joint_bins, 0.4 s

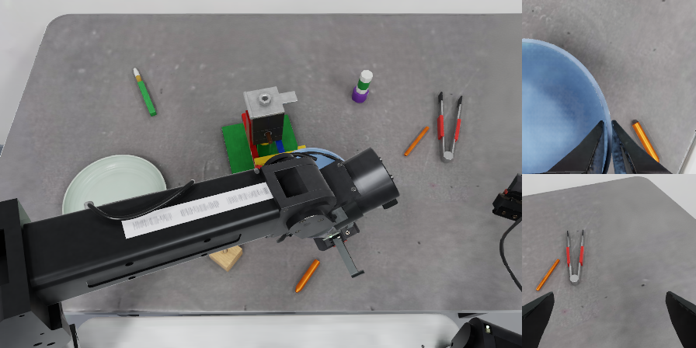R joints -25 26 37 -37 -5 0, 215 -398 226, 80 -33 -50, -38 -93 0, 84. L joints -68 108 95 -52 -8 2, 202 -101 156, 29 -31 -90, -90 -40 -15, 4. Camera -9 14 713, 46 -1 -89, -1 -100 0

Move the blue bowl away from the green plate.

128 128 128 128 128 128 255 126 163 149 146 141 158 0
